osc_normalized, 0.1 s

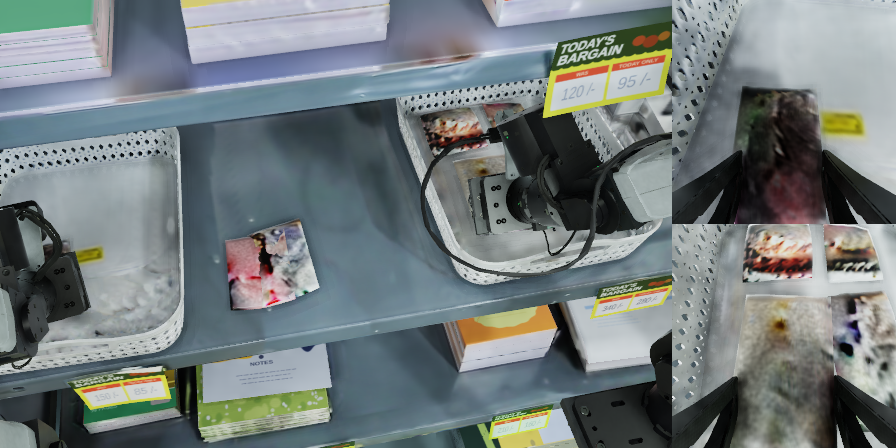R 298 -222 41, 66 1 -75, 3 -100 1, 71. L 293 345 18, 70 10 -71, 13 -99 0, 60. Camera -205 86 695, 60 -12 -79, -19 -98 0

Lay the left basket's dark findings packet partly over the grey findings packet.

[0.000, -0.003, -0.004, 0.005, 0.006, -0.001, -0.39, -0.005, -0.001, -0.006, 0.000, 0.000, 0.000, -0.12]
